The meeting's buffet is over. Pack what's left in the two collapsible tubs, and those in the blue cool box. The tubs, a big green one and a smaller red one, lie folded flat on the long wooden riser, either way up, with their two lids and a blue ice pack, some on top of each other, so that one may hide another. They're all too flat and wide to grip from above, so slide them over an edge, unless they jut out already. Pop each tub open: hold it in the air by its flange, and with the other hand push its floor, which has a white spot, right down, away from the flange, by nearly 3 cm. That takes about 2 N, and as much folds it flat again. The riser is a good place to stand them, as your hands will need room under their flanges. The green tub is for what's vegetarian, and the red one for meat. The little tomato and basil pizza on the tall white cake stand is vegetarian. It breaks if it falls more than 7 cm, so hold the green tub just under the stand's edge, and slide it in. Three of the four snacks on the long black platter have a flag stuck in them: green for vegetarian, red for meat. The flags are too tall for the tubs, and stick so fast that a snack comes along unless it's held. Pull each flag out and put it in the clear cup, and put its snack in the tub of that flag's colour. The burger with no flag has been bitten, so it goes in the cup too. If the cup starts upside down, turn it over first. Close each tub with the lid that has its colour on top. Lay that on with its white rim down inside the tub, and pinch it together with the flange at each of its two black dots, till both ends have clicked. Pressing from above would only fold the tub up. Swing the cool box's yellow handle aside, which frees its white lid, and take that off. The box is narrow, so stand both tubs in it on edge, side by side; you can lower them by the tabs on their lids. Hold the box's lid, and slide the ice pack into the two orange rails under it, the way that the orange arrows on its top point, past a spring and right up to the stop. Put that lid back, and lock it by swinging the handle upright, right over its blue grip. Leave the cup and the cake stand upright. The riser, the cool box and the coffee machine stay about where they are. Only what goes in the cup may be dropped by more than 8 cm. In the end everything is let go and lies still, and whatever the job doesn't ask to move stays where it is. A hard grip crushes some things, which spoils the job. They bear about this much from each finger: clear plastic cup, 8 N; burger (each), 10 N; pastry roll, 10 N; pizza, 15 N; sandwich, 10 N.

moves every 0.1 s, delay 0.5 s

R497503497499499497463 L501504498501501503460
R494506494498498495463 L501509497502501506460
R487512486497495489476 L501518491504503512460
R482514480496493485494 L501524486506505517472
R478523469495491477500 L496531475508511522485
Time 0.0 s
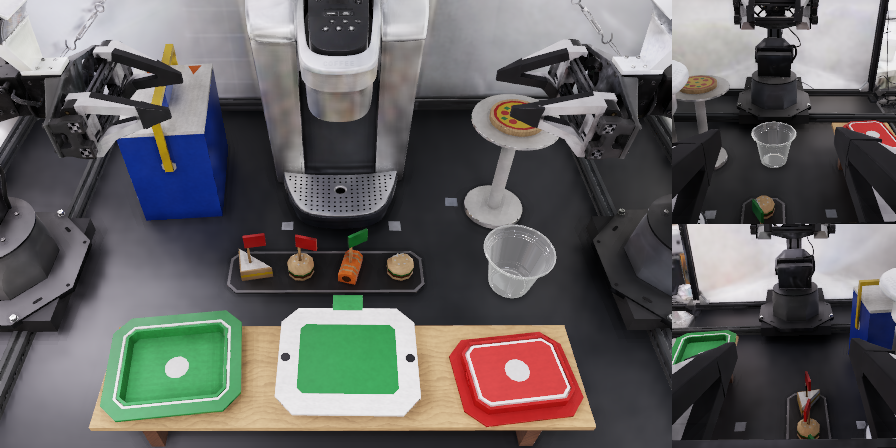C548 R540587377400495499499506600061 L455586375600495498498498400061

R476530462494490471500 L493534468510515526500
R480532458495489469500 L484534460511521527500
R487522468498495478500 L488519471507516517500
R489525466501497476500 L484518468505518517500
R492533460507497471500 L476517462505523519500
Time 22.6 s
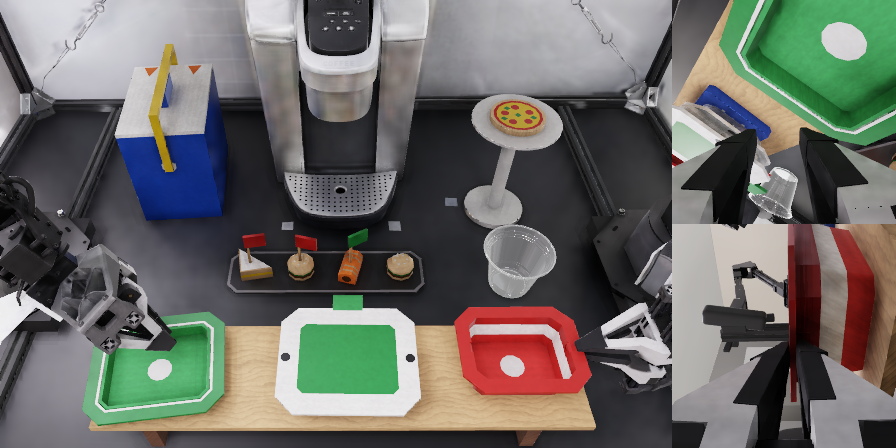C548 R560635327400500496500600495003 L452628328560579488453547575024

L455509497479475473500
L462515500482477473500
L468521503484479475500
L478525502488485480500
L485525501492490484500
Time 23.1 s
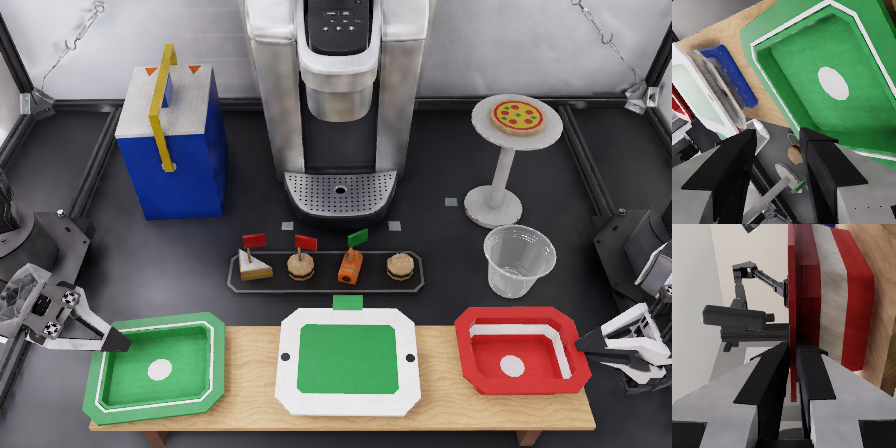C548 R560635327400500496500600495003 L441629327580559491449576540024

L496517502497495490500
L504509504499498494500
L506502504500499497500
L504500504
L502499503
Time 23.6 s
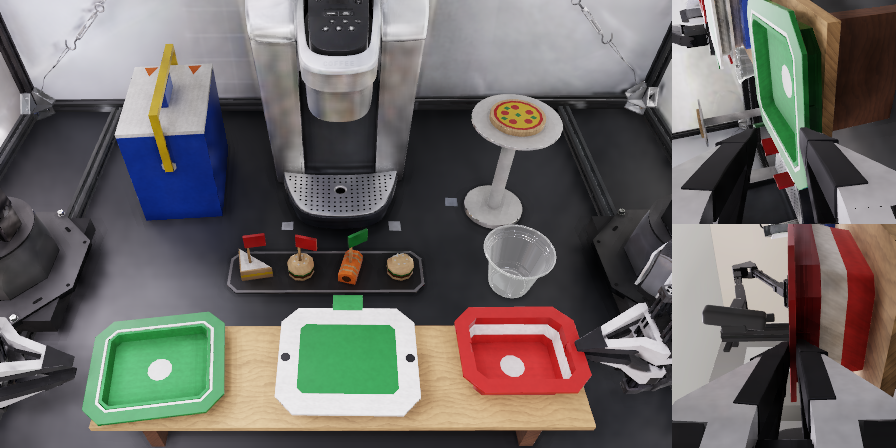C548 R560635327400500496500600495003 L426637325596527508472596501024

L501499502
L501499503
L501499503
L501498503
L501499504
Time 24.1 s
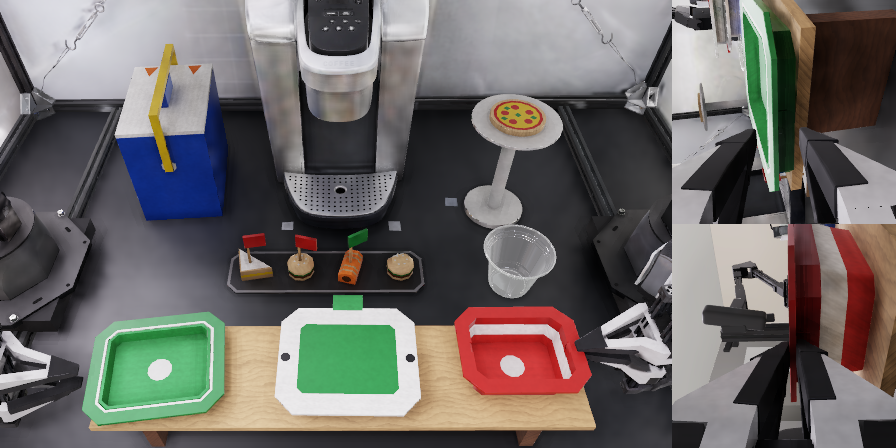C548 R560635327400500496500600495003 L426640326597522511478598497024

L501500503
L500500502
L500500503
L500500502
hold
hold
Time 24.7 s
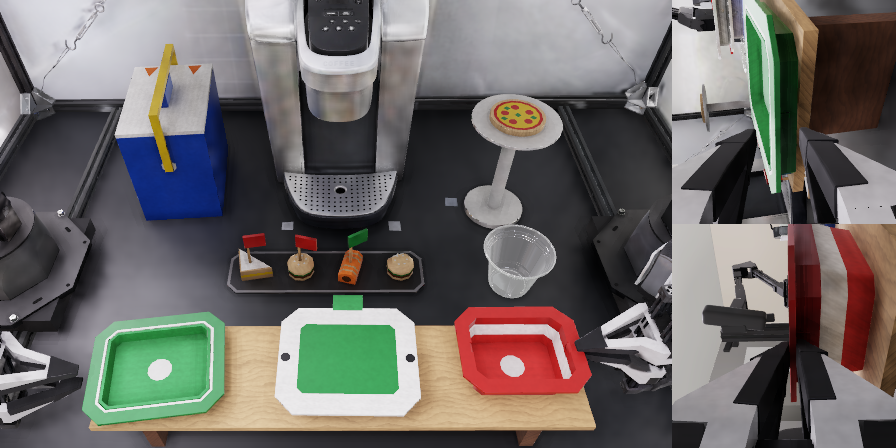C548 R560635327400500496500600495003 L426640325597521510479598497024

hold
R500500500500500500523 L503501502
R500500500500500500523 L505502503499498500500
R506500500500500500517 L508503504
R512501500 L509503502
R517500498 L509501501
R519500499 L508501501
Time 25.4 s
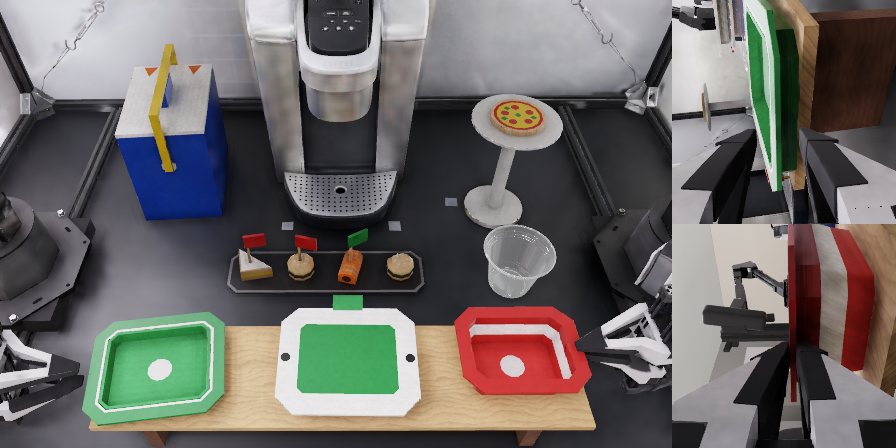C548 R560635327400500496500600495003 L427640326597521511479598498024

R513500499 L505501500
R506500499 L502501499
hold
hold
hold
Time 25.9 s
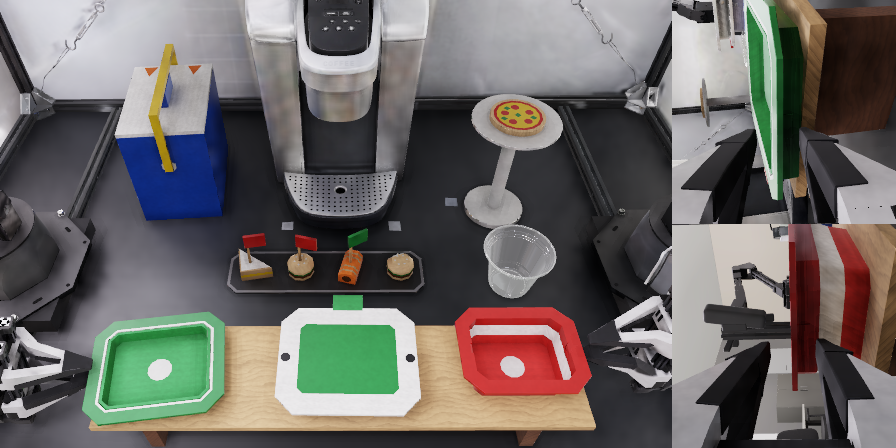C548 R564635328400500497500600495025 L430640327597520513480598497024

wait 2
R500495499498500501474 L500500499500500501476
R499490498496501503474 L500500500500500501476
R497476499490505506487 L500500500500500500489
R496465500485508509500
R494454505478512512500 L500493500
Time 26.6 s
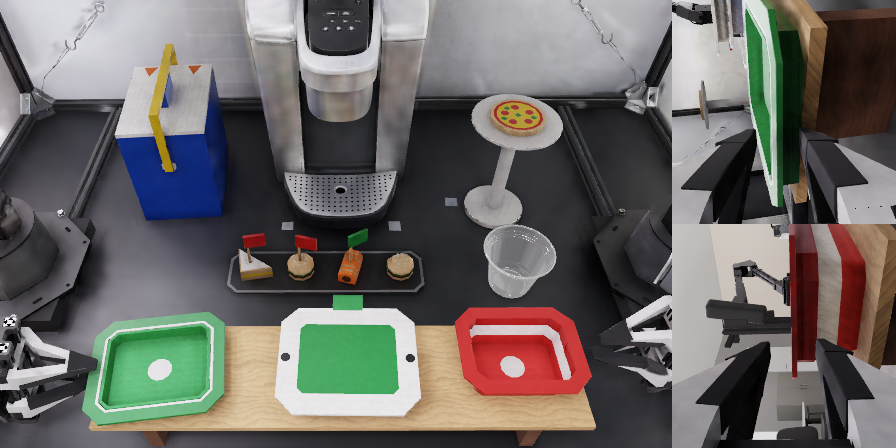C548 R566635328400500496500600495025 L431641327597521512479598497024

R493448510473515514500 L500485500
R491450513465519515500 L503468501501498500496
R490454514459521515500 L507456503502496500496
R488467512455521513500 L525449508506487500497
R486477510453520511500 L540447510510480500498
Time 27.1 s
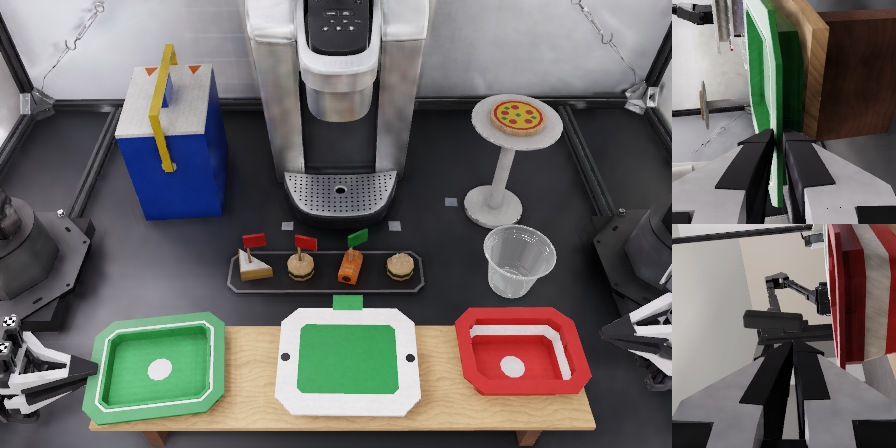C548 R565627328400492503492598483000 L431640327597521512479598497005

R485489505453519512500 L558457514514471500498
R484495503453519513500 L567467516517467500498
R483499500453519515500 L570476516519465500498
R481502499454520517500 L570480515520466499498
R480502499455521520500 L560483511517472499498
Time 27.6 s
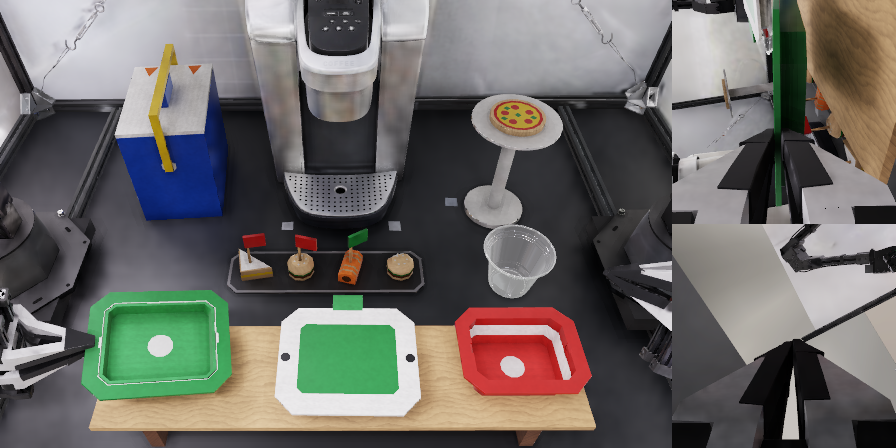C548 R560607333409484539462570440000 L435626329595522522477597504003

R480501498455522521500 L551484508514477498498
R479500497456523524500 L535487504509484498498
R477500497457525525500 L525489500506489498498
R476499497459527527500 L513491498503495497498
R475497497460528528500 L507492496501498497498
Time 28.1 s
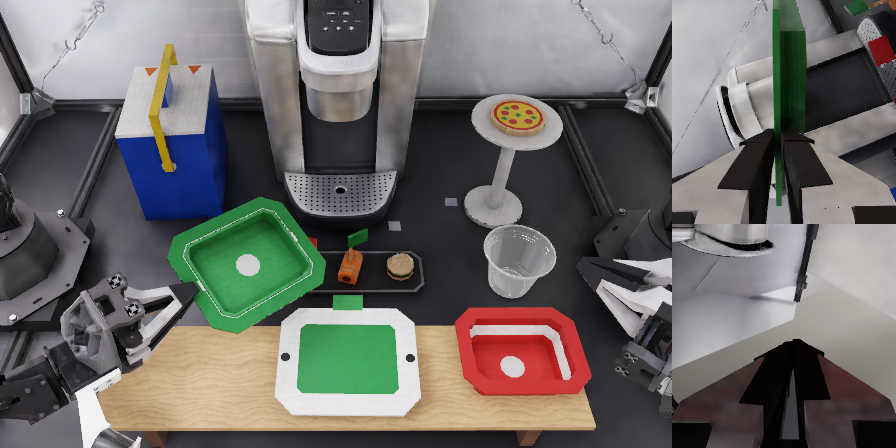C548 R553605336427504568432507427000 L463616338572511569468593519003

R473496496461529530500 L504493495
R472494496462531531500 L503493495
R470493497463532531500 L503493496
R468490498464534532500 L503493496
R466488498466535533500 L502495497
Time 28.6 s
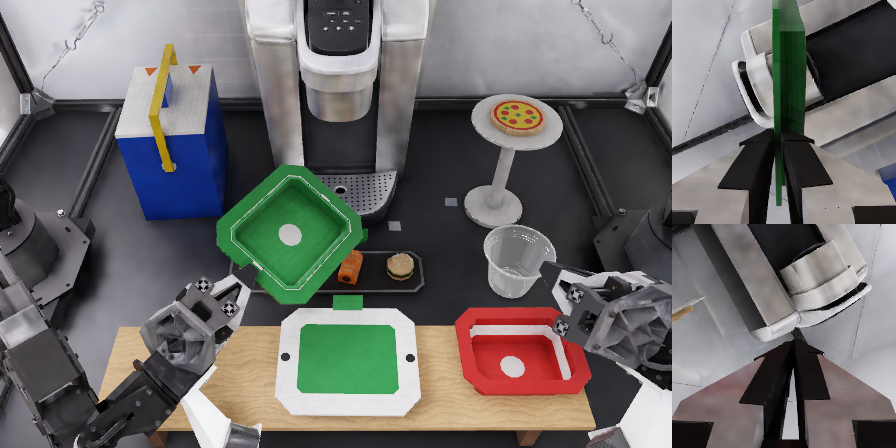C548 R546605337448528581421449466000 L475614341556502583463590524003

R465486498467536533500 L501497498
R463484500468537533500 L501498499
R462481502469539533500
R459481505470540533500
R456482506471541533500
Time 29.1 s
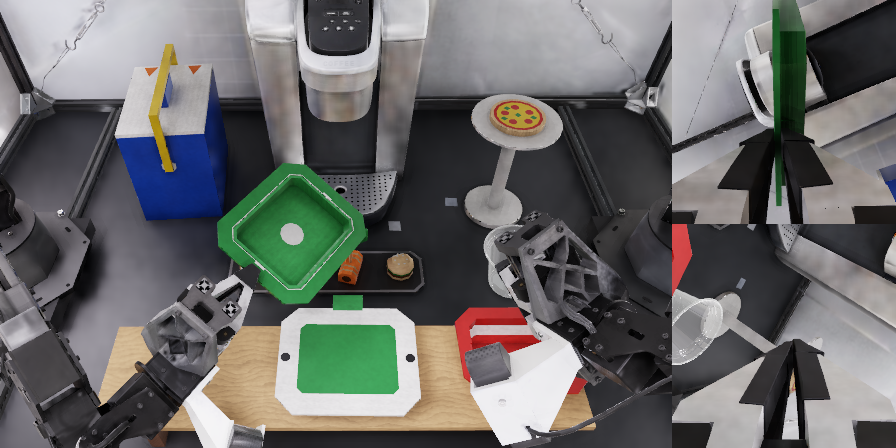C548 R536605338471556578459420543000 L476613340556501583464590524003

R453487507471541533500
R450490509471542533500
R447495511472542533500
R445498513472542532500
R448498514474540530500
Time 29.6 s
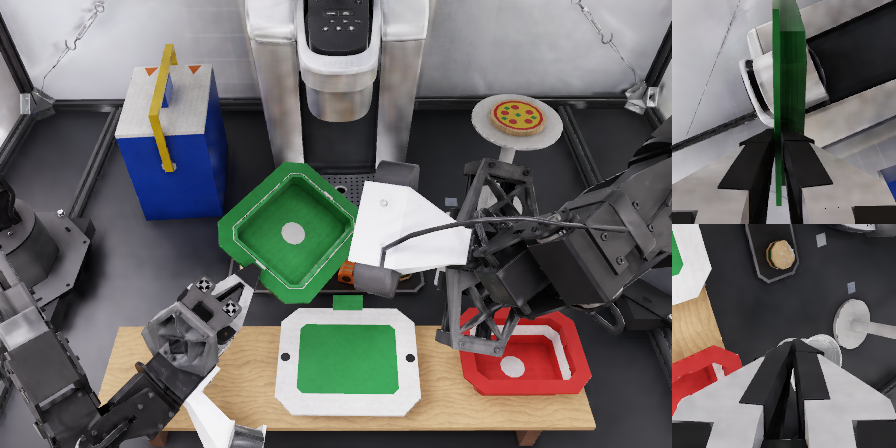C548 R523602339483577561531445578000 L476612340556500583465591523003

R450496516475537527500
R457492514479530523500
R464490513483525519500
R473488509488518515500
R480487507492512512500
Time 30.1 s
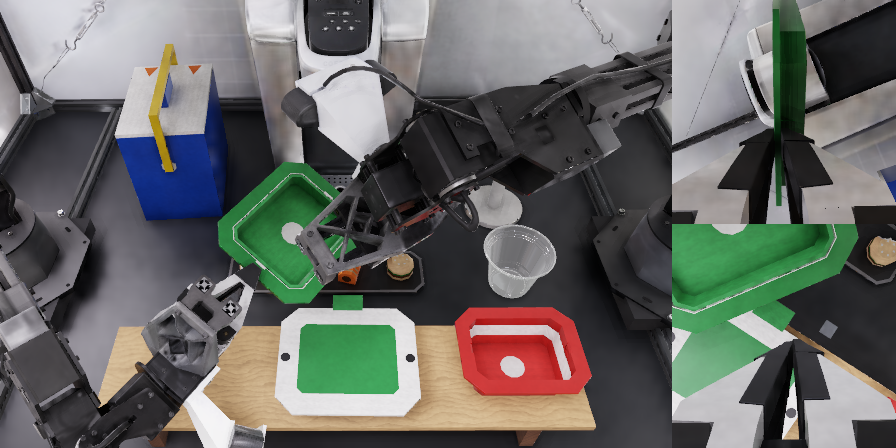C548 R506605341480589541585495552000 L476612340556500583465591523003

R487485504495506509500
R490484502497502507500
R493484501498501506500
R493484502498501506500
R493484502499501506500
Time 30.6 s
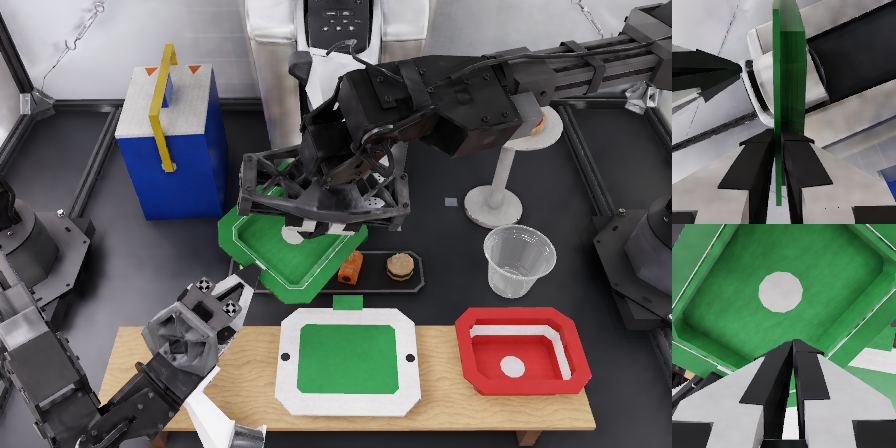C548 R490609346472592527596528504000 L476612340556500583465591523003

R493484503499501506500
R495486502499501505500
R497489502499500503500
R499491501
R500493501
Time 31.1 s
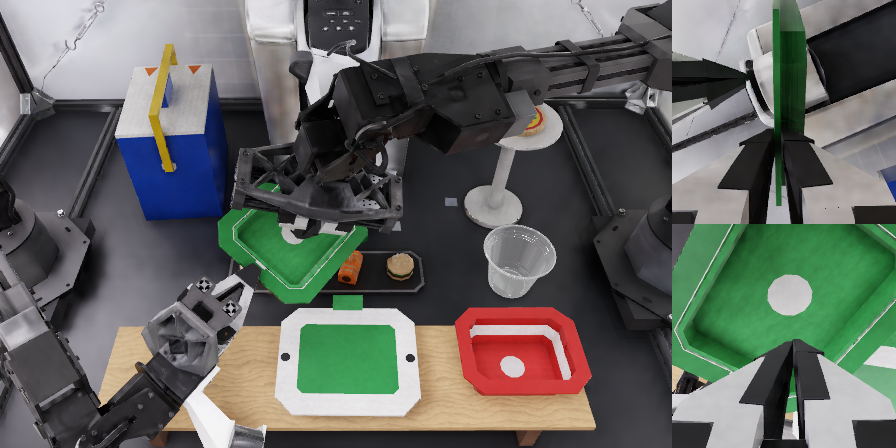C548 R488609346471592525595530500000 L476612340556500583465591523003

R501495500
R501496500
R500498500
hold
hold
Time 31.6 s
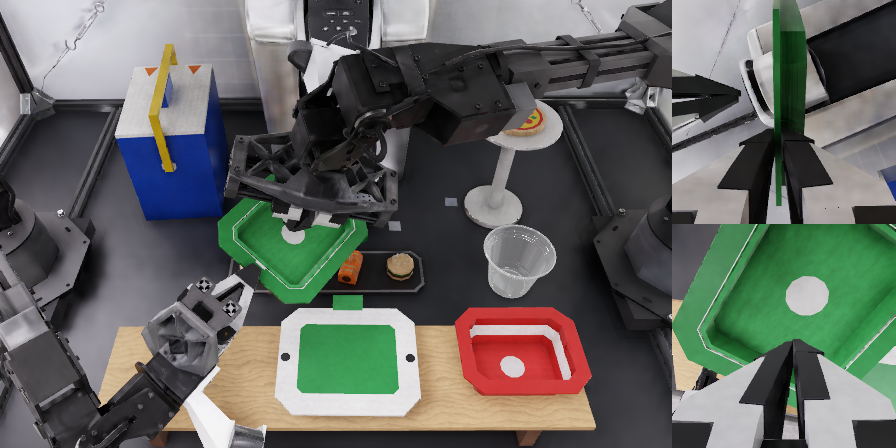C548 R487607346468591525594534499000 L476612340556500583465591523003

hold
R499506502
R498512504
R496523507
R496530510
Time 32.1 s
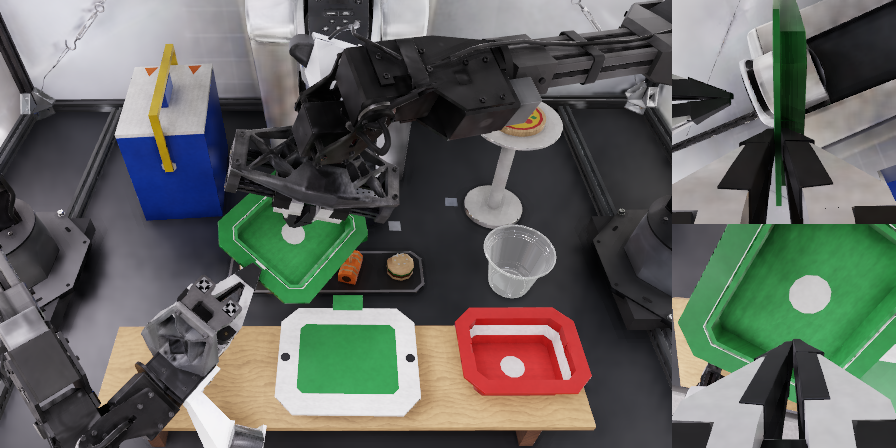C548 R487605347467591524594534499000 L476612340556500583465591523003

R496531509
R495528507
R496527506
R496530505
R496532505500501497500
R495532505500501497500
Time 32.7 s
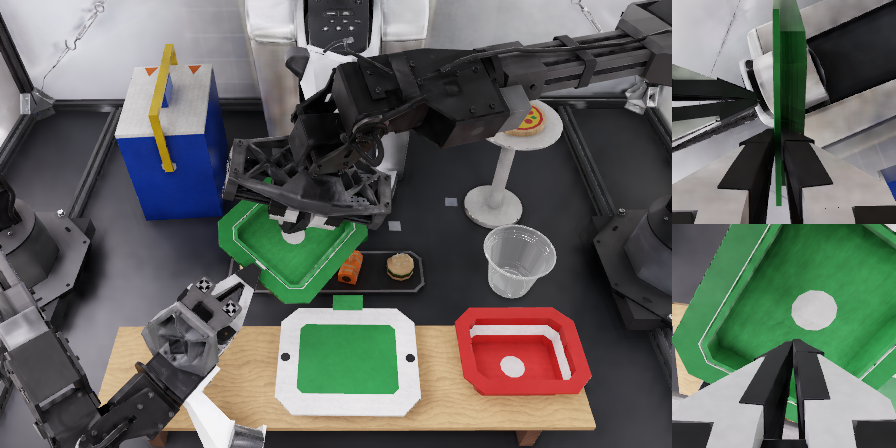C548 R485610348465591524593536500000 L476612340556500583465591523003

R496532505500501497500
R497531506501501496500
R499525504501501496500
R501521503501501496500
R502518502501501497500
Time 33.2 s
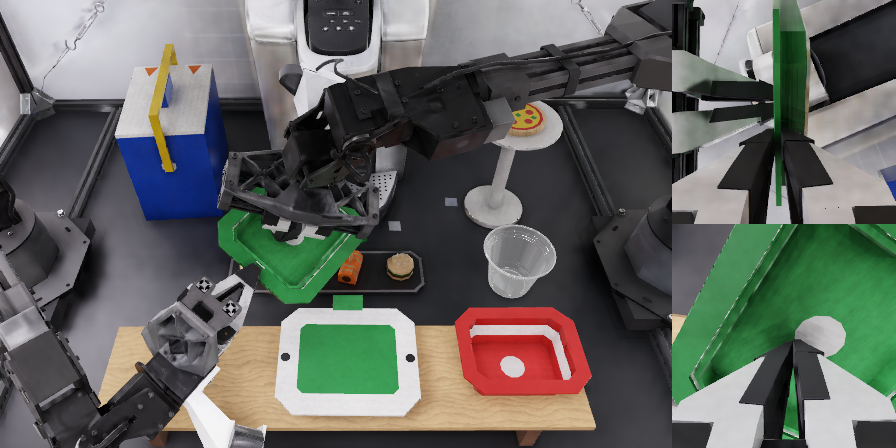C548 R482616350464590523593537500000 L476612340556500583465591523003

R502518502501501497500
R502517502501501497500
R502516502500501496500
R502513502500501497500
R502510501
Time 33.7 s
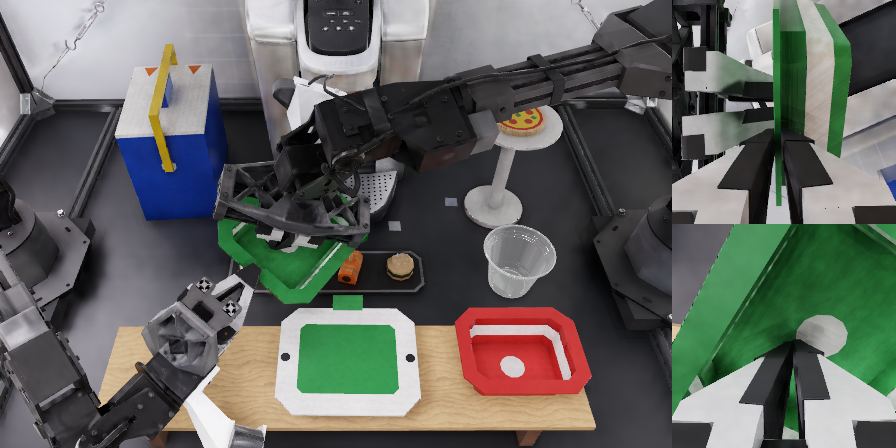C548 R480620351464590523593537500000 L476612340556500583465591523003

R502509501
R502508501 L500498500
R502508501 L500498499
R502508501
R502507501
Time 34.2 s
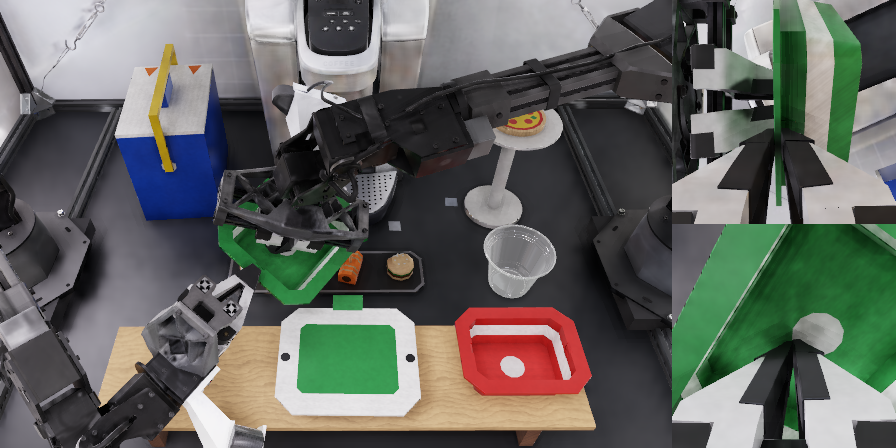C548 R480622352464590523593537500000 L476612340556501583464590523003

R502507501
R502508502
R502508501
R502508501
R502508501
R502508502
R503508501
R503508501
R502507502
R505501500501500498518
R507494498501500498518
R513477493500500498513
R516459488
R518449486 L499503500
R517439483499499503500 L498505501498499503498
R521452492497502503500 L502503505496501502498
R526468504496505503500 L506500508494503500498
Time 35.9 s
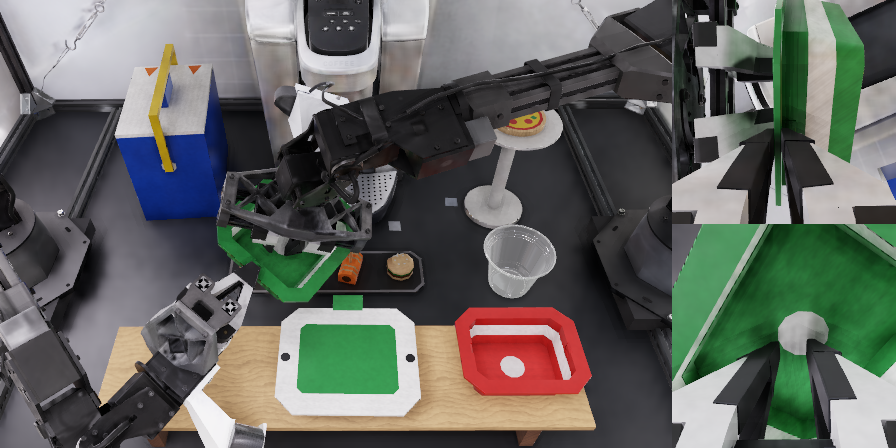C548 R482622351467591524594535499016 L476612340556499583465591524003

R537482522494511502500 L515493516490507498498
R546491535493516501500 L522488525486509496498
R553495544493520500500 L534487538481512493498
R557497546492521499500 L542488546478515491498
R560499545492521499500 L547496554477515489498
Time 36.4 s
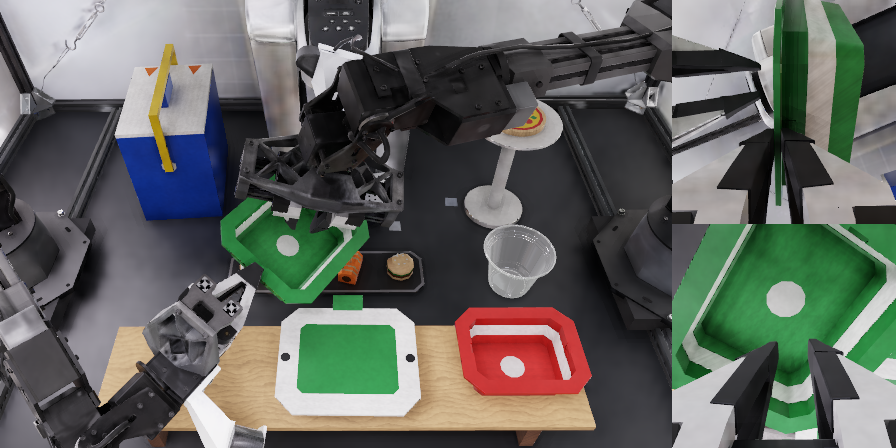C548 R490609349471592525595531496017 L477611340558500582466591523003

R560501546491521499500 L548504556476514488498
R559503545491522499500 L547513557478512488498
R559504545491522498500 L545518557479511489498
R559505545492522498500 L535525554488510491498
R559505544492522498500 L525531551497510493498
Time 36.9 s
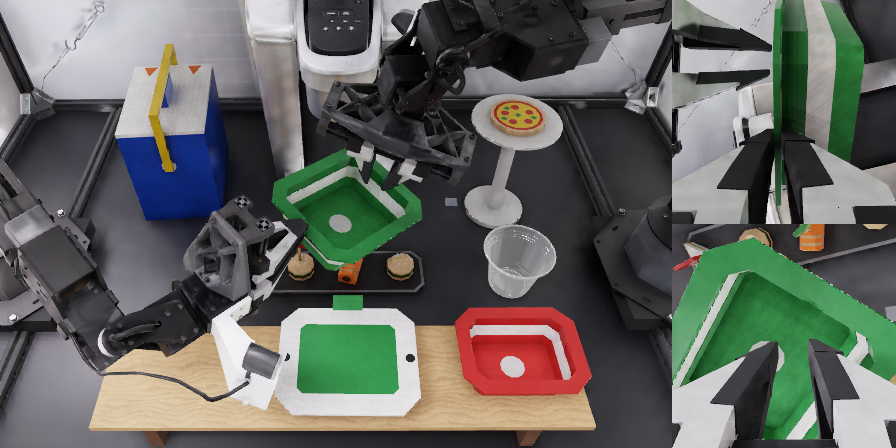C548 R510608366479595523591528468017 L490605352572513568479598503003

R558506544492521497500 L509542543510509497498
R558507544491521497500 L497548537520508500498
R558508543491521497500 L492542528521505501498
R557508543491521497500 L492534522517504501498
R550508537492518497500 L499523517509501501498
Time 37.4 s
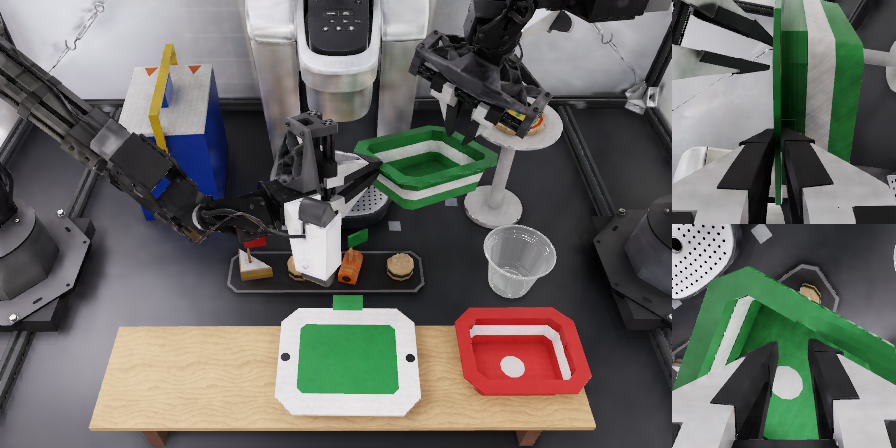C548 R535610387488598517575520436017 L509608376586512550500597475003

R542506532493516497500 L506516515504500501498
R528505521494511498500 L505511510
R519504513496507499500 L503507508
R508503505497503499500 L500506505
R502503501 L499508505498498502498
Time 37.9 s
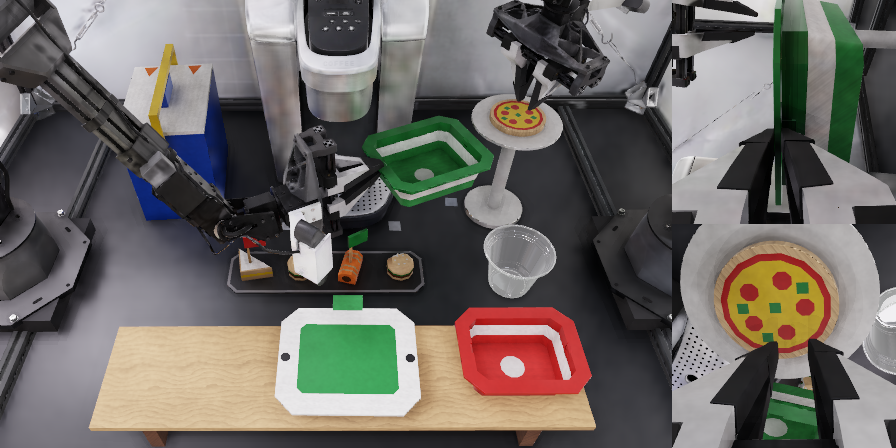C548 R560612408496600508550509414017 L510620388591498541503600499003

R499502499 L499507505498498501498
R498502499 L499506506498498501498
R498502499 L499506505
R498502499 L499504504
R498501499 L499502501
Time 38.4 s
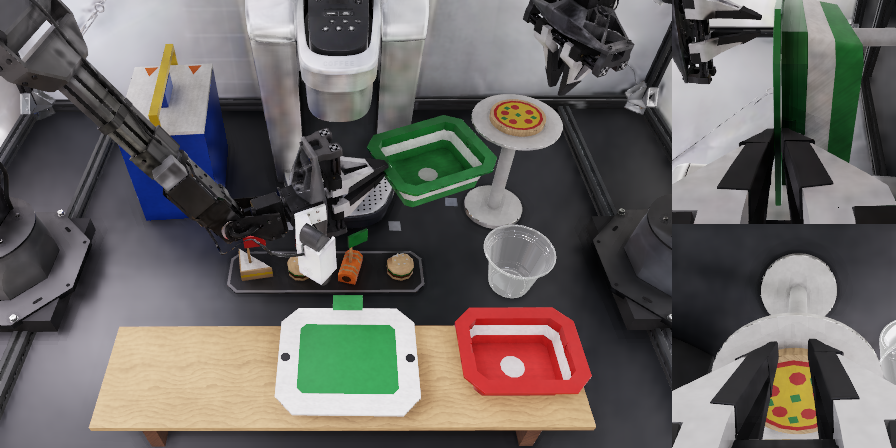C548 R571613417499600503537504407017 L512622390592497540503600502003

R498500500
hold
hold
hold
hold
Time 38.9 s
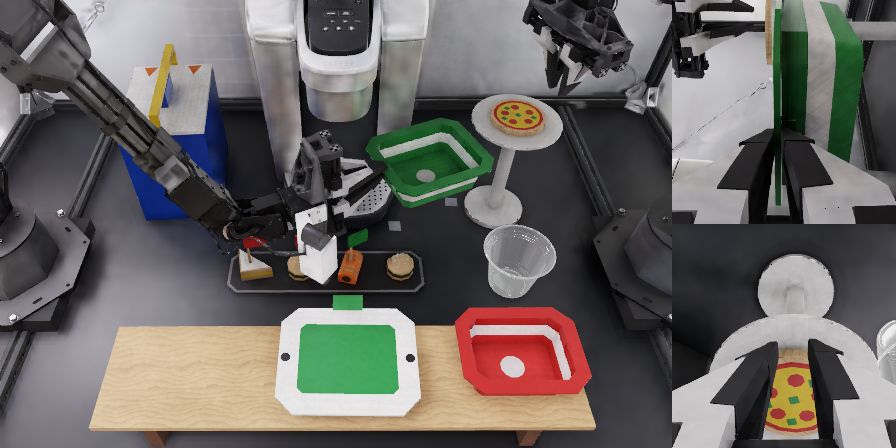C548 R571614417500600502537502407017 L512624391591498541502600501003

R498504500 L504501503
R498508500499500501500 L509501504
R498513500 L515500507
R500519498497500500500 L518499509
R502517498 L520498509
R503514498 L520499509
R503509499 L518498508501500498498
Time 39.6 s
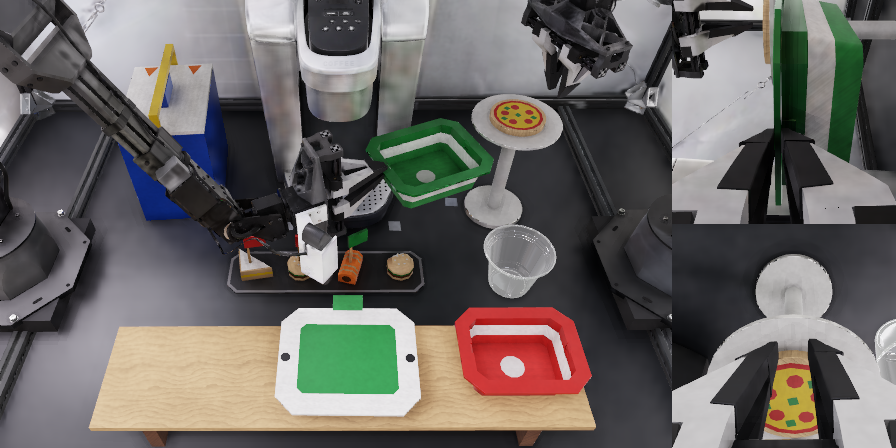C548 R570614417500600501538502407017 L512624392591499542501600500003

R503506499 L516498506
R503505499 L510497504
R503504499 L506496501
R498504496 L503496500
R493503494 L502496499
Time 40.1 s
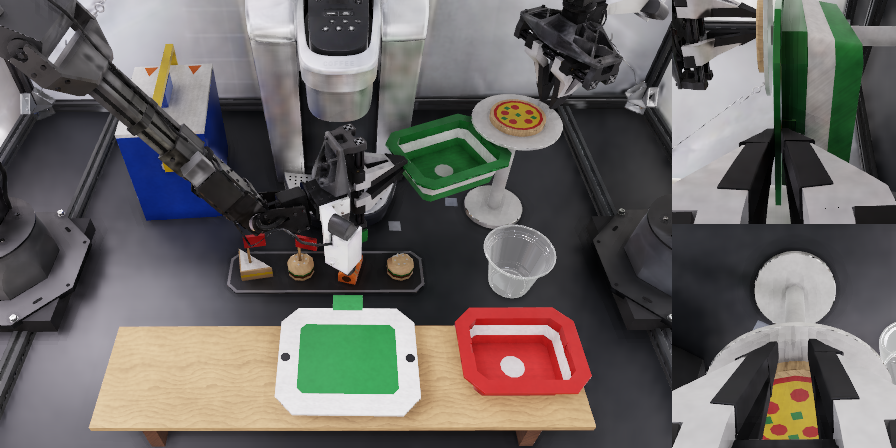C548 R569619417498600500539501408017 L520625396591499542501600500003

R487502492 L502496498
R482502490 L501496500
R479500491 L501496500
R479498491 L501497500
R478498491 L500498500
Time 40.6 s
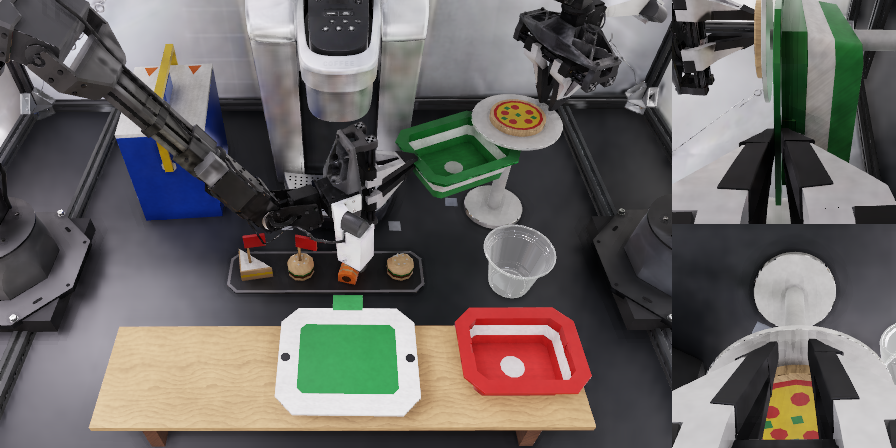C548 R569620416499600500538500407017 L523625397591498542502600500003

R479498492
R478498492
R479497492
R478497492
R478498491
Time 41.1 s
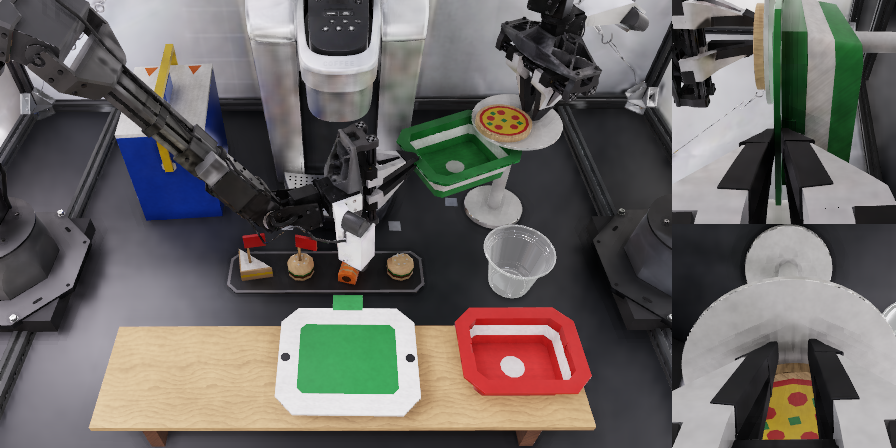C548 R562621412500600498538499407017 L523625397591497542503600500003

R478498491
R478498491
R481498492
R482497493
R488497496 L493499497
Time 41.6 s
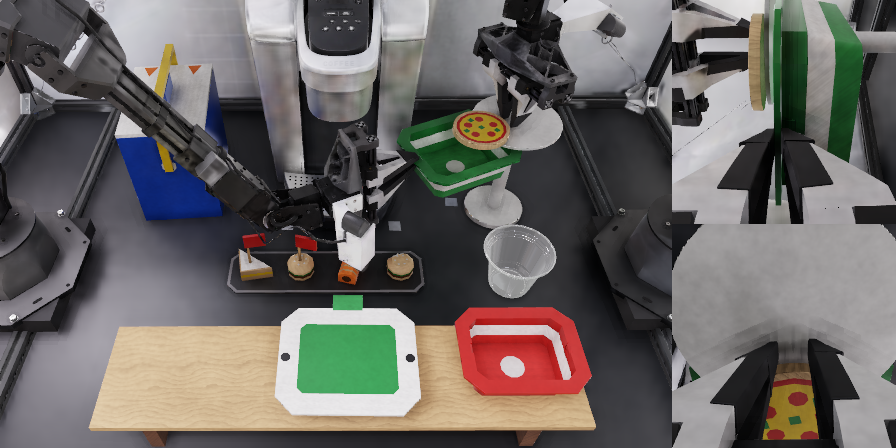C548 R553621409500600498538499407017 L523625397591497542503600501003

R494497498 L487499493
R497489499 L477500489
R498482500 L472499485
R498477499 L474498482
R498475499 L476499484
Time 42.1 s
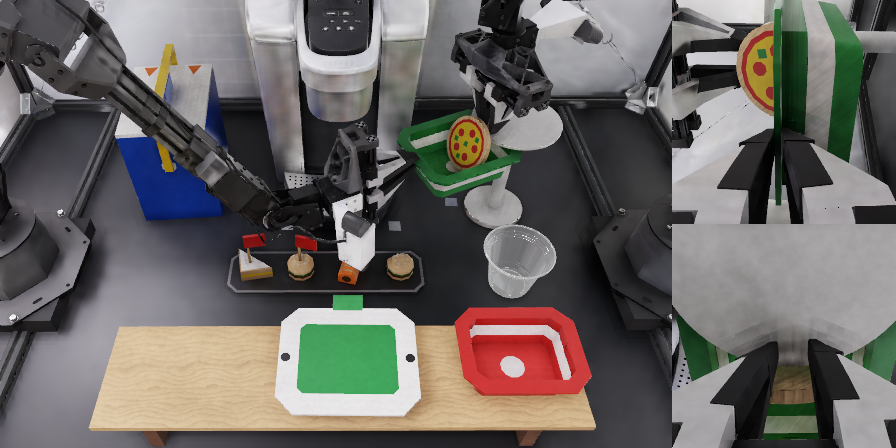C548 R546621405500600498538499408017 L523625397591497542503600501003

R499481499 L484500490
R499488499 L491500493
R499492499 L496500496
R499494499 L497501496
R499494499 L497501496
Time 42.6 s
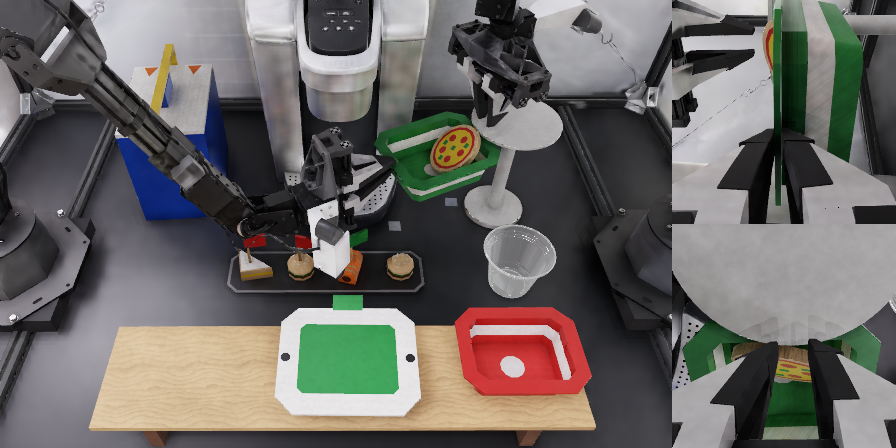C548 R545618405501600498538498408017 L515625395590497543502600502003

R499495499 L497501497
R499497499 L498500496
L499500497
L500501498
hold
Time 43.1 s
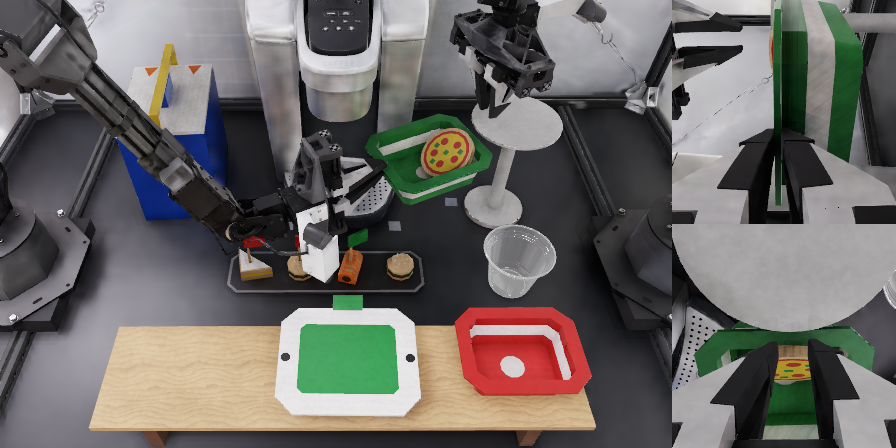C548 R545614405500600498538498408017 L512624393590497542503600502003

hold
hold
R497502499
R494504498
R491505497
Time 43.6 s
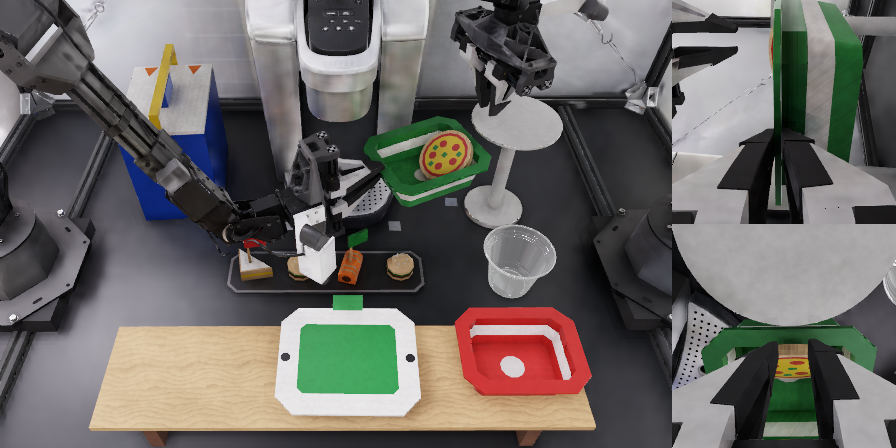C548 R545613405499600499538499407017 L511625392591497542503600501003

R489507497
R492505498
R496504499
R498506500
R498509500
R498513499
R498515498
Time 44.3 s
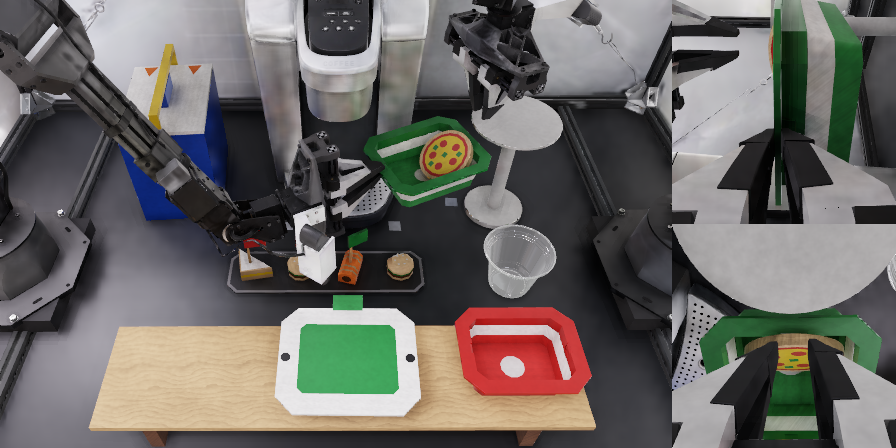C548 R542613404498600499538500407017 L511625392591497542503600501003

R499516497
R499517497
R498516496
R496516495
R496515495
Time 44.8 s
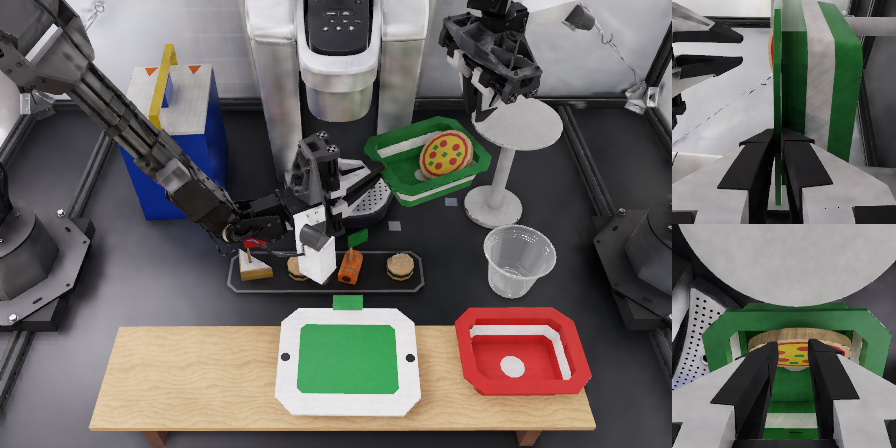C548 R540614404497600500538501407017 L511625392591497542503600501003

R496516495
R497515496
R497515496
R499516496
R499515496
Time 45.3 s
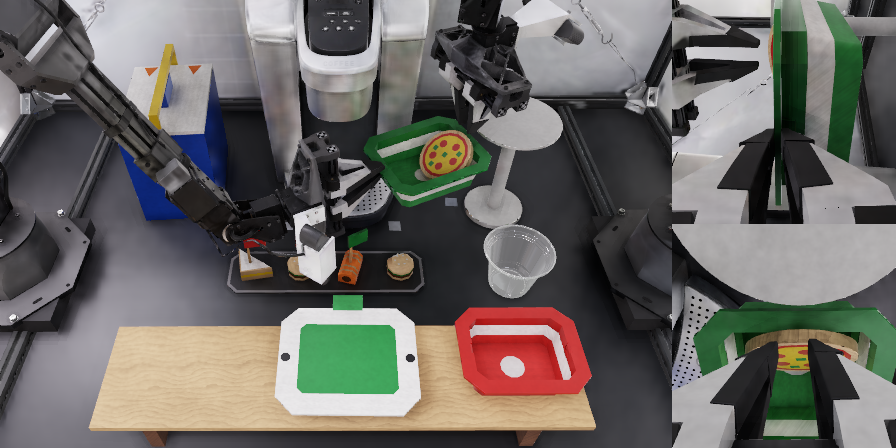C548 R538619403497600500538501407017 L511625392591497542503600501003

R501513497
R503510498
R504508499
R505508499
R505508499
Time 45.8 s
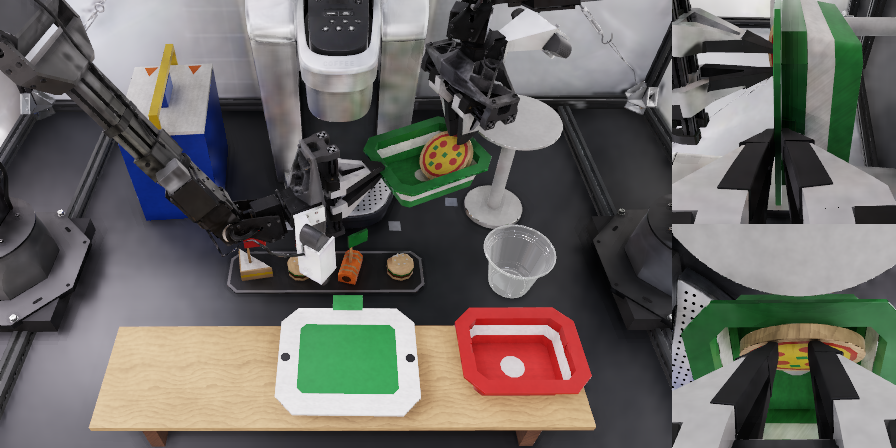C548 R535622402497600500538501407017 L511625392591497542503600501003

R505508499499501497500
R504506499
R504504499
R504503500
R503502501
R502501502
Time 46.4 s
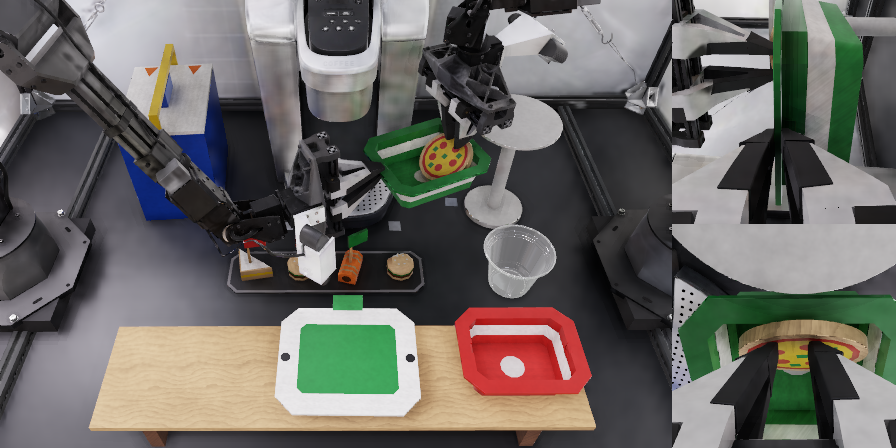C548 R534624401497600499538501407017 L511625392591497542502600501003

R502501501
hold
hold
hold
hold
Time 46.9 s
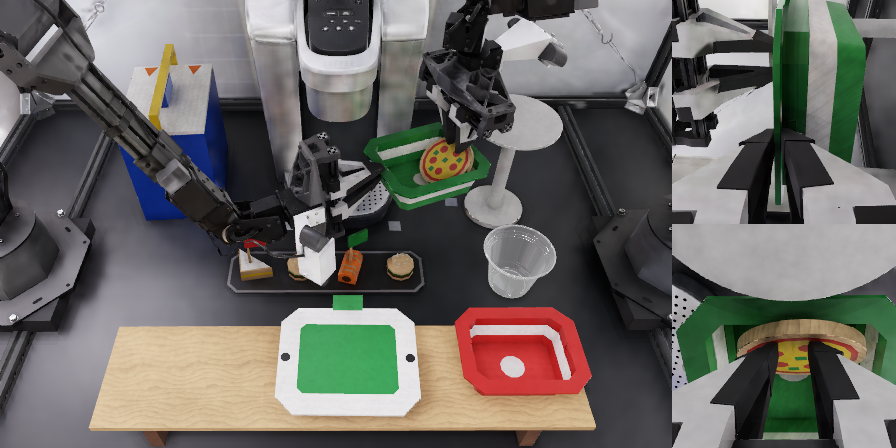C548 R535625401498600499538499407017 L511625392591498542502600501003

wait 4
R500495501
R499489501
R497479500
R494468500
R491468499500500504500
R490471497501499505500
R490479497501499505500
R490484496501499505500
R491488496500499505500
R491488496500499505500
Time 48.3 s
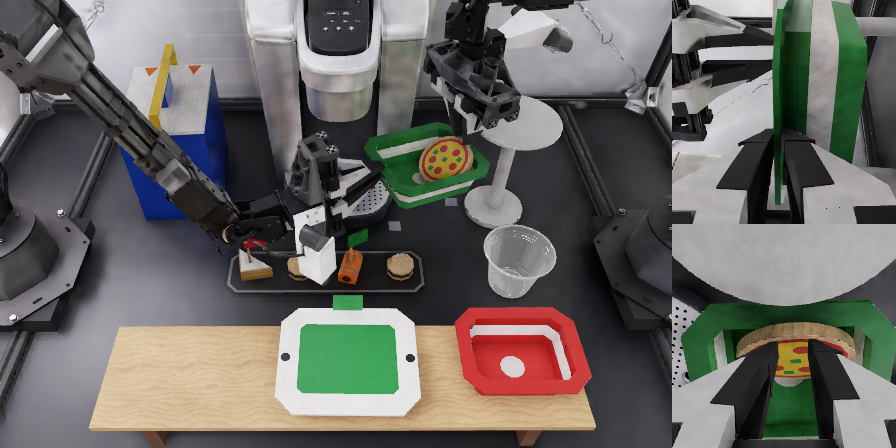C548 R537621401503600498537497407017 L511624392591496542503600501004

R490489496500499505500
R490489496501499506500
R492492497501499504500
R495495497
R497498498
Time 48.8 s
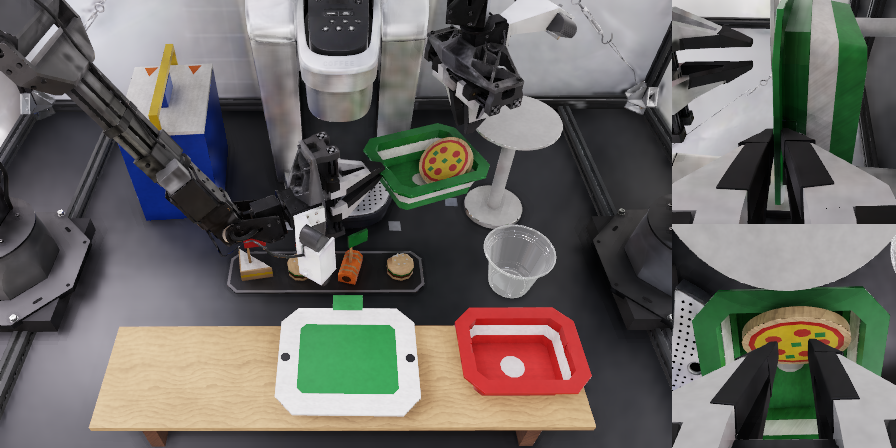C548 R537617401504600498537497407017 L511625392591497542503600501004

hold
hold
hold
hold
R507501502
